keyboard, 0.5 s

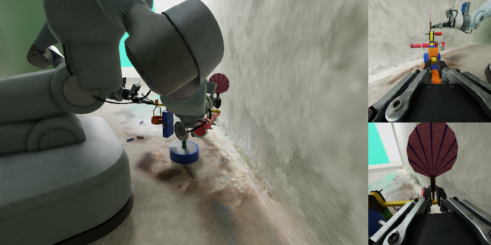R 149 219 850, 45 14 88, 89 -2 -45, 11. L -163 281 1011, 88 17 -44, -44 0 -90, 12. Camera 558, 0 36 93, 100 0 0

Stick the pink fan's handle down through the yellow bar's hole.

R> f9 x11 L> x12
